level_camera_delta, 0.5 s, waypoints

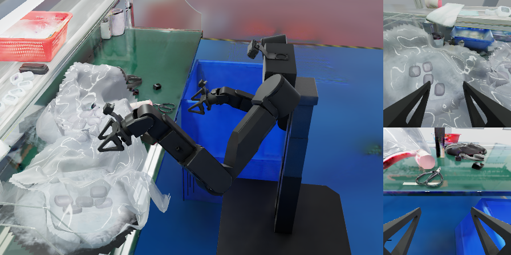R 2 1103 1809, -91 39 14, 14 -1 99, 99. L -285 831 1129, -86 49 -15, -16 3 99, 64. Camera 1107, 0 56 83, 100 0 0

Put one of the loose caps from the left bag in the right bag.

R500500500500500500501 L513613463501493498501
